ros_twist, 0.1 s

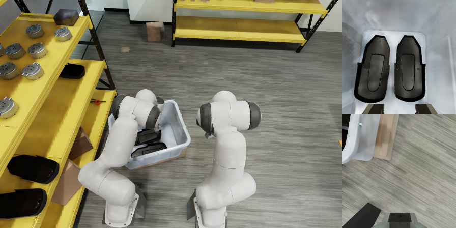R 422 -321 434, 0 0 -100, 51 -86 0, 0. L 543 141 335, -3 22 -98, 93 36 5, 30. Camera -164 -13 1559, 55 1 -84, 5 -100 2

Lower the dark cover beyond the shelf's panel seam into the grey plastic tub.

finished: true
